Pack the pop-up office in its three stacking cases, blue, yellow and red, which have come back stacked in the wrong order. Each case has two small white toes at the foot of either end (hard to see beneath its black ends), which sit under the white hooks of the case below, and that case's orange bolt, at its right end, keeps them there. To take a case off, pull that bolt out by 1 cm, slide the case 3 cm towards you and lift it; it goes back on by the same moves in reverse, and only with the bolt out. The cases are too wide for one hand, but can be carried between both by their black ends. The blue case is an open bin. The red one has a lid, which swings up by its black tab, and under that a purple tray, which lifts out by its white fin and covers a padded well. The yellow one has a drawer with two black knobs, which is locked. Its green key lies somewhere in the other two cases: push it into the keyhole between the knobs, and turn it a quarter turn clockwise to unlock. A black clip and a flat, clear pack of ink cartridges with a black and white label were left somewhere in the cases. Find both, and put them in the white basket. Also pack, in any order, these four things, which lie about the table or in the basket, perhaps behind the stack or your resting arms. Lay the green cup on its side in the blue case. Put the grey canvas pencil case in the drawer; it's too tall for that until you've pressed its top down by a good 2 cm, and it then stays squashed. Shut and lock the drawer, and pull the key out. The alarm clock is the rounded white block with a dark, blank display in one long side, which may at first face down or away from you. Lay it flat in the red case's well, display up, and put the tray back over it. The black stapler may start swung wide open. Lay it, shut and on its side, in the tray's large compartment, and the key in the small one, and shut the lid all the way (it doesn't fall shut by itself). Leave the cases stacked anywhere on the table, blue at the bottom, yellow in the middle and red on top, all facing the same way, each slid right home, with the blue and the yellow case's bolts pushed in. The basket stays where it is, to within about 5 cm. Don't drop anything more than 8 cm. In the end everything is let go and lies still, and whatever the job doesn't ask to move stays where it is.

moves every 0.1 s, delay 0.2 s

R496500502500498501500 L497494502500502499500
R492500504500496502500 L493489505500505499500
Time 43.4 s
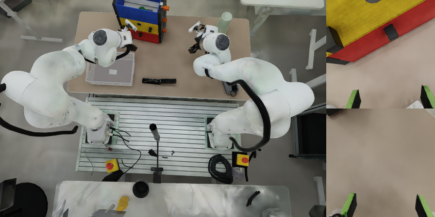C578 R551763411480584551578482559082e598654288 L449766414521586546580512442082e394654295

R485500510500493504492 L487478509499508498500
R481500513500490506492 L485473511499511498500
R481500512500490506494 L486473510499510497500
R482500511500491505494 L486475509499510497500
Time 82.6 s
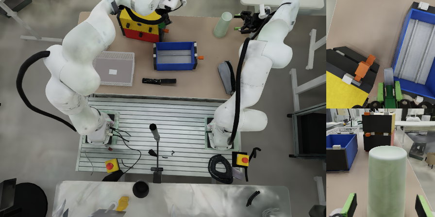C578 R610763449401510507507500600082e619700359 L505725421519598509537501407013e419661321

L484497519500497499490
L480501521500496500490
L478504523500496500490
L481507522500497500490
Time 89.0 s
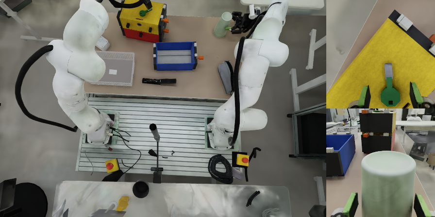C578 R597765450401510506506500600072e612696359 L478730450517598512554501416056e419666332

R500500501500500500460
R500500500500500500460
hold
hold
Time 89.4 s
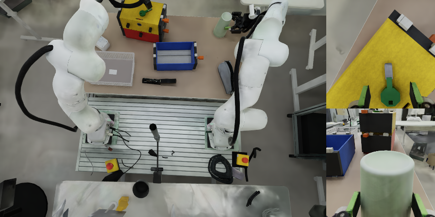C578 R597765450401510507507500600072e612696359 L478730450517598512554501416056e419666332

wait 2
R500499500
R500497500
R500490500
R500484500
R500471500
R500463499
R500474499
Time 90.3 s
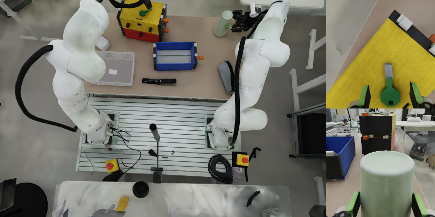C578 R597760450401511506506500600072e613694357 L478730450517598512554501416056e419666332

R500491499
R499505500
R499502501
R500497501
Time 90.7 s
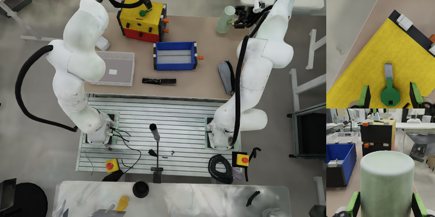C578 R597754450401511506506501600072e612690355 L478730450517598512554501416056e419666332

R500497501
hold
hold
hold
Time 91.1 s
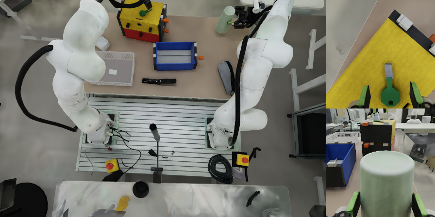C578 R597753450401510506507500600072e612689354 L478730450517598512554501416056e419666332

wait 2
R495499496500500497490 L495499501500502499500
R489497492500500495490 L489499502501504498500
R478493485500499489490 L478500503501507495505
R472492481501499486490 L473500504501509493505
R474493482501500487490 L475500504501508493500
R475494481500501489490 L476500504501508493500
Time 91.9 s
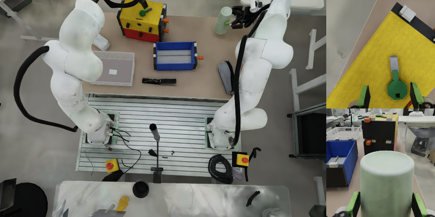C578 R591751447402520505505500600072e608683350 L472730452522597511547500412059e416665331

R477496480500500488490 L475501504501510493500
R474493480501499486490 L470500505501510493500
R472491480501500486490 L471499504501510493509
R473493480500500486490 L474498504502511493509
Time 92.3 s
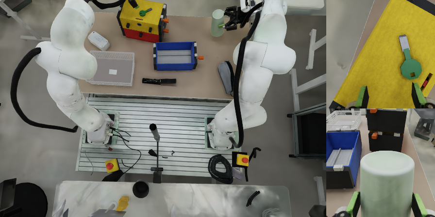C578 R578748439408539505505499600072e600669336 L458730455533594509534497406061e410663332

R475494479500500487490 L472500505501510492507
R474492481500499486490 L470500505501510492500
R474492480501500486490 L472499506501510493500
R474493481501500486490 L473499507501510493500
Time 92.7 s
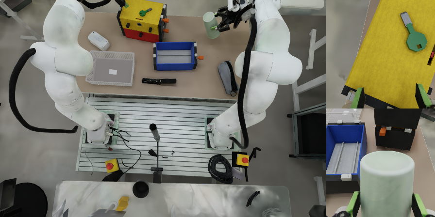C578 R567744432417555504504499600072e598660321 L446730456544590505520496402070e406664334

R474493481501500486490 L474501506501510493508
R475493481500499486490 L475505506502510493508
R475492482501499486490 L477506505502510493506
R474491481501500486490 L482512504501510492500
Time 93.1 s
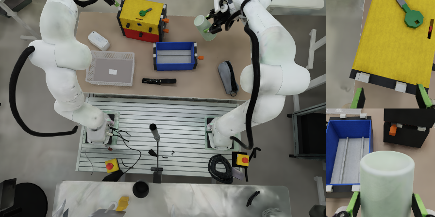C578 R557742425427569503503499600072e599656309 L436730458551586500507496400075e403666339

R475492481501500486490 L485518504501511492500
R475492482501499486490 L488522505502510493500
R476491483501500486490 L490523504502510493500
R476491483501500486490 L492525503502510493500
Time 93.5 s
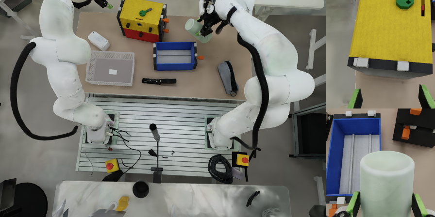C578 R543738416444583502501499600072e601654301 L428738460560580493491498400078e400671347

R475490483502499487490 L492528503501510493500
R474491483502499486490 L496515503501506496500
R475493483501500485490 L499501502
R477493485501500486490 L502494501
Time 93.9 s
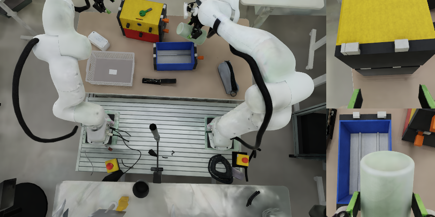C578 R533735409460592501500499600072e599654298 L424749461565575486479500402078e398676353

R478502487501499485490
R478512487501499483490
R482510491501500487490
R487514494501500489490
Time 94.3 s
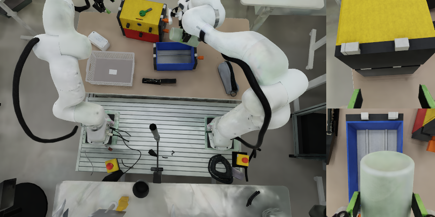C578 R523736402481598500499500600072e595654299 L425747461565575486478500402078e398677354

R494521496501499488490
R489526494501499487490
R485527495502499488490
R493526498502499488490
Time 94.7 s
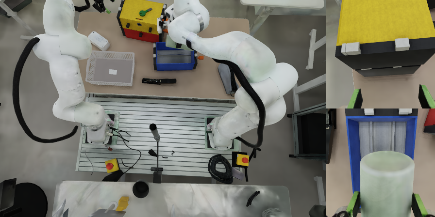C578 R519744399496600499499500600072e590655303 L425747461565575486478501402078e398677354

R493526497501499489490
R491529498501499493490
R496529502501500496490
R500519502
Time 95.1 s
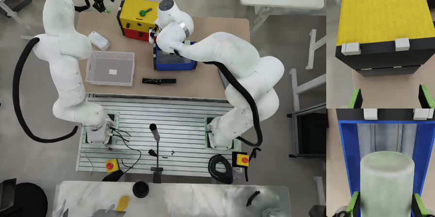C578 R515756397512599499498501600072e582658309 L425747461565575486478501402078e398677354

R498522501
R498525501
R499535501
R499534503
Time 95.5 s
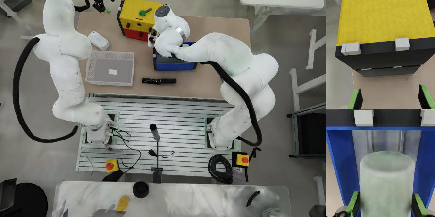C578 R514766397514599499499501600072e579660312 L425747461565575486478501402078e398677354

R499520503
R499511502
R498504501
R498501502
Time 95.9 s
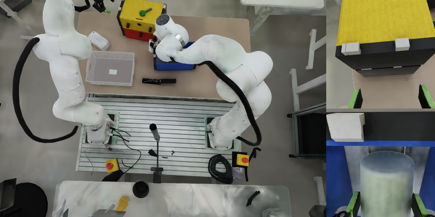C578 R515778397514599499499501600072e576662315 L425747461565575486478501402078e398677354

R499499502
R499498502
R499498502501499500514
R499498502501499500510
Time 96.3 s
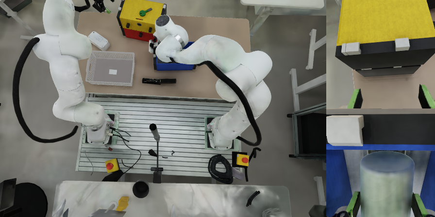C578 R514779397514599499499501600072e575662316 L425747461565575486478501402078e398677354

R499499501501499500510
R500500500500500500505
R500494500
R501487500
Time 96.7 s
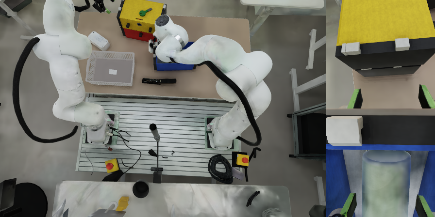C578 R514779397514599501498500600082e576662315 L425747461565575486478501402078e398677354

R500473499
R500467498
R499469499
R500477499
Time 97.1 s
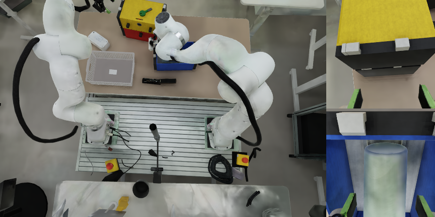C578 R514770397514599501498499600082e578660313 L425747461565575486478501402078e398677354

R499483500
R500484499
R500486499
R500490499
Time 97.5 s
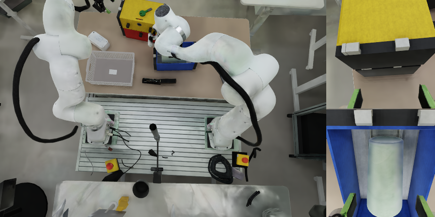C578 R514761398514599501498500600082e580659311 L425747461565575486478501402078e398677354

R499493500
R499493500
R499492499
R500492499
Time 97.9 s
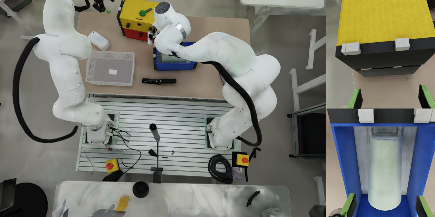C578 R514758398514599501498500600082e580659310 L425747461565575486478501402078e398677354

R500493499
R500496499
hold
hold
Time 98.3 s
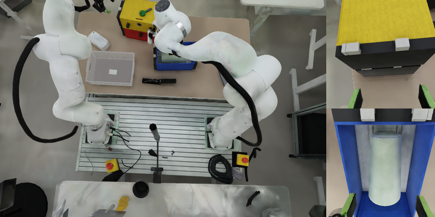C578 R515755397514599501498500600082e581658310 L425747461565575486478501402078e398677354

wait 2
R506498499500500502500 L503502498
R513496499500500503500 L507503496500499500500
R526492498499501506483 L515506495
R532491496499502507483 L520507495
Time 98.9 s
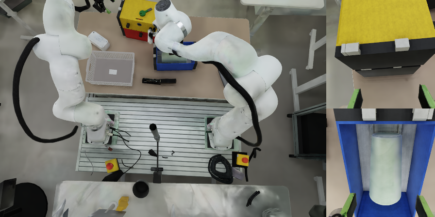C578 R517754397512599500499500600082e583657307 L426748460565574486478500402078e398677353

R532491497499502507486 L520507496
R530492496499502507482 L510504498
R530492496499502507487
R534491497499502507489 L498498499
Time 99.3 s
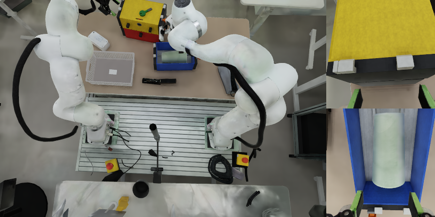C578 R529750395503600498502502600062e592655300 L433751459565575486479501402078e400675352

R521494497499501505500
R519495498499501505486
R524495498499502506486
R537490497499503508489
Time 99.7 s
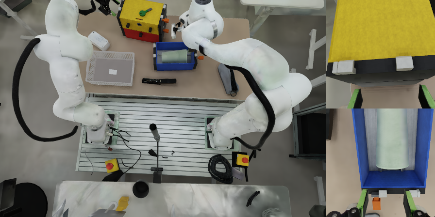C578 R539747394495600497504503600049e600654292 L433750459565574487479501402078e400675351

R524493496500501505500
R519495496499501504486
R523495498499502505486
R536489498499503508489
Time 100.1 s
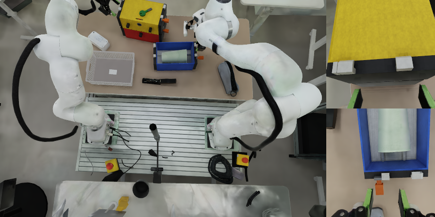C578 R550744392487599497506504600034e606654285 L432750459565575487479501402078e400675351

R523492496499501505500
R518495497499501505488
R523495502499502507488
R528492502499502508491
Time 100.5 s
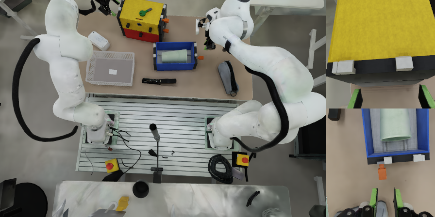C578 R561740391479598496509506599021e611655280 L432750459565575487479501402078e400675351

R517493503498502508492
R503496509498503509493
R493500520498503511491
R483502525498503511500
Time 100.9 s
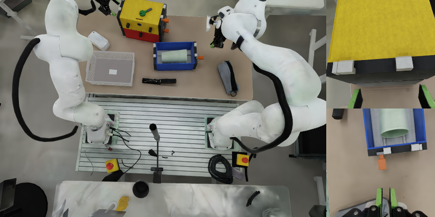C578 R569737392468595496512508599006e613655279 L432750459565575487479501402078e400675351

R470505526498503509500
R469506526499503507500
R472504523499502507500
R483502513499501505500
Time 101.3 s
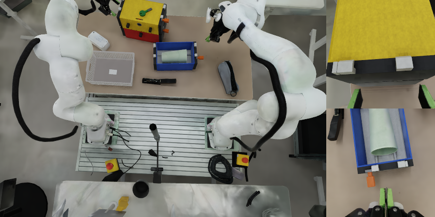C578 R561738402455589496515513598000e610654288 L432750459565575487479501402078e400675351

R483504515499501505500
R478504518499502506500
R469505524499503507500
R481506517499502504500
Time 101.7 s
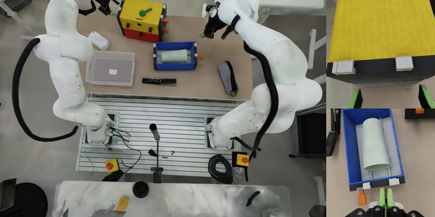C578 R553739408447585496516515598000e605654296 L432750459565575487479501402078e400675351

R483503515500501505500
R479501517499502506500
R470505523499502507500
R480507517499501504500
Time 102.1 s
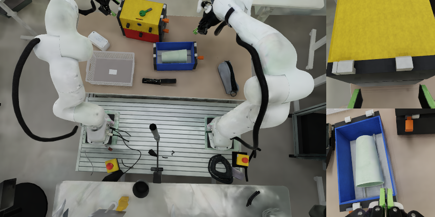C578 R543740417439579497518518597000e599655304 L432750459565575487479501402078e400675351

R483503515499502505500
R479501517499502506500
R470506523499502507500
R480507517499501504500
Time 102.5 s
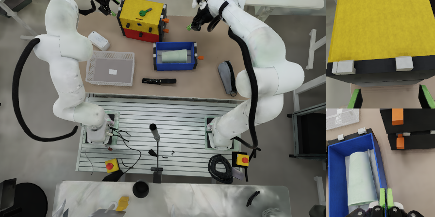C578 R535742423434575498519520596000e594657311 L432750459565575487479501402078e400675351

R482503515500501504500
R479500517499502506500
R470506523499503507500
R481508517499501504500
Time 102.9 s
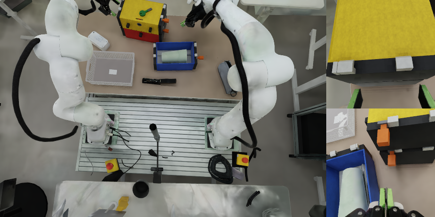C578 R526744430429570498520522595000e588660318 L432750459565575487479501402078e400675351

R484503513500501504500
R483500511499501504500
R478506514499501504500
R481508513499501502500
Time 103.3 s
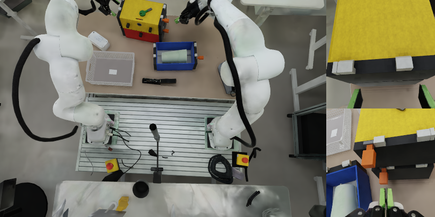C578 R517745437423564500520525595000e583664325 L432750459565575487479501402078e400675351

R487503509
R490501504
R490504502
R492505503
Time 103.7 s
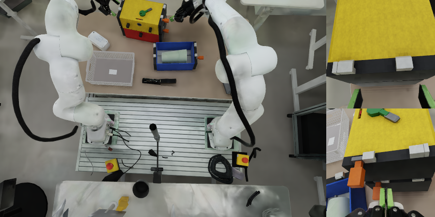C578 R510747441422562500520526594000e580667329 L432750459565575487479501402078e400675351

R493504503
R493503503
R493503503
R494503503
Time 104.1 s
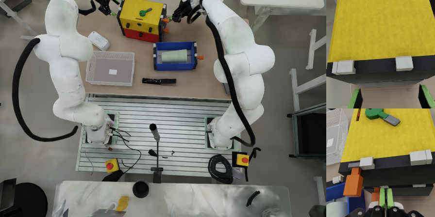C578 R507749442422562499520526594000e579668330 L432750459565575487479501402078e400675351

R497502502
R499501501
hold
hold
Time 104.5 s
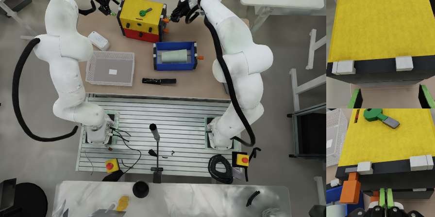C578 R506749442422562500520526594000e578669331 L432750459565575487479501402078e400675351

R499501501 L501501500
R498501501 L502501500
R496501502 L503501500499500499500
R495501503 L504501500
R494501502 L506500500
R493501502 L508500500
R493500501 L508500500
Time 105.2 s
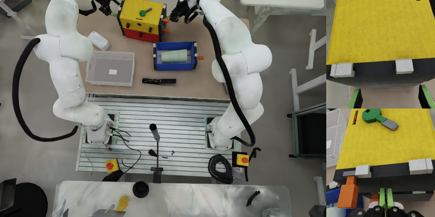C578 R504750443422563500521526594000e577670332 L434751458566574486479500402078e401675351

R494500502 L506500500
R494500502 L505500499
R491500502 L507499499
R490499502 L509499498
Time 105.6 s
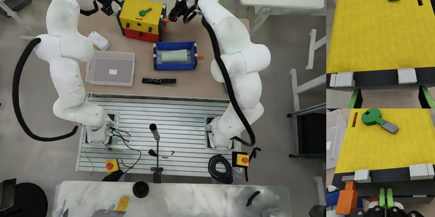C578 R503750443422563500521526594000e576670332 L436751458566574486479500402078e401675351

R488498501 L512498498
R487496501 L514495497
R485494501 L517493497
R482488501 L520488496
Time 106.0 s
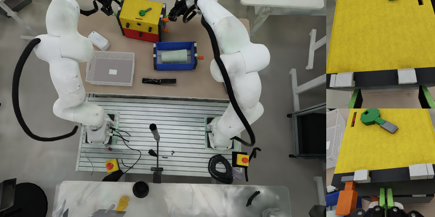C578 R502750444423563500521526594001e576671333 L435751458565575487480500402078e401674350

R480483501 L522483496
R480476500500500503500 L523477496499501497500
R480471498500500504500 L524473495499502497500
R481476497500500504500 L525480494499502496500
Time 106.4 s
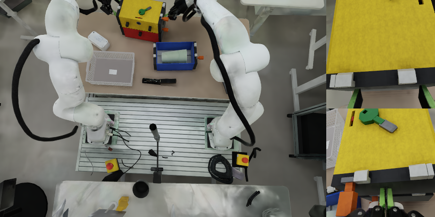C578 R502748445424565500521525594000e576671333 L435748459563576488481501402078e401674350

R481485498 L525489494498502496500
R480493499 L524496495498501496500
R480493499 L524494496499502496500
R480490499501500503500 L524492496499502496500
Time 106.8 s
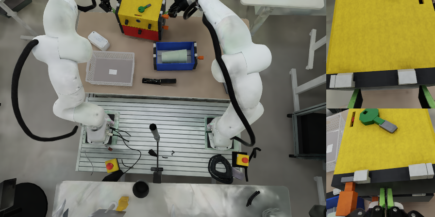C578 R502744445423564499521526594000e577670332 L435744458563577488481501402078e401673349

R481490499501500503500 L524492495499502495500
R481490498500500503500 L525493495499502495500
R481490498500500503500 L525493495498501495500
R481490498500500503500 L524493495498502496500
R481490499500500503500 L524492495499502496500
R480490499500500503500 L524492495499502496500
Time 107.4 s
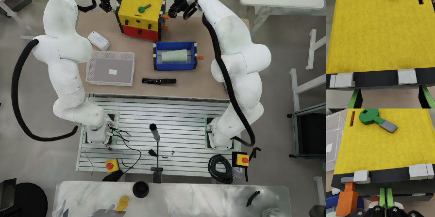C578 R502744445423564499521526594000e577670332 L435744458563577488481501402078e401673349

R480490499500500503500 L524493495499502496500
R480490499500500503500 L524493495499502496500
R481490499501500503500 L524493495499501496500
R482490501501500503500 L526493496499501496500
R484490503500500503500 L528493498499501496500
R490490508500499503500 L533493502498500495500
R493490513500497503500 L537493505498499495500
R499490519500496503500 L542494510499498496500
R501490522500496503500 L545493512499498496500
